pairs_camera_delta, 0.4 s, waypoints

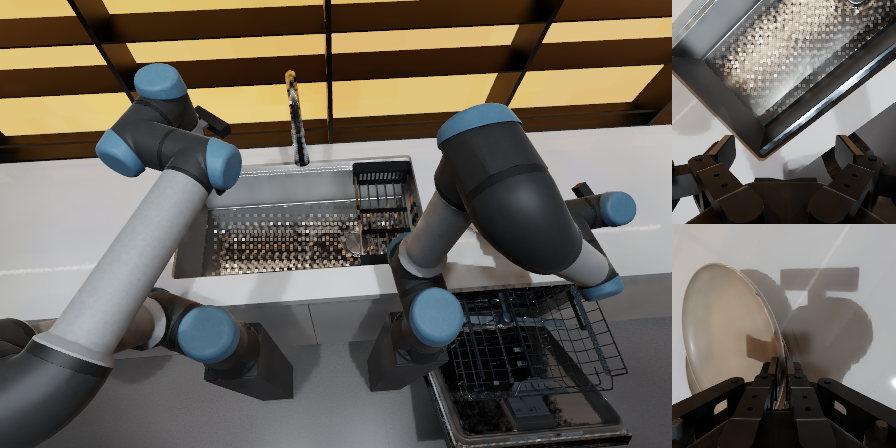R 580 -15 1064, -7 6 100, 59 81 -1, 6. L -307 -100 870, -2 49 87, 81 52 -28, 85. Camera 1027, 0 -48 -87

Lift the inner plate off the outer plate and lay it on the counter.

R: position x=+153 y=+13 z=+20 rotation rx=+6.4 ry=-6.6 rz=+15.8 grip=-6
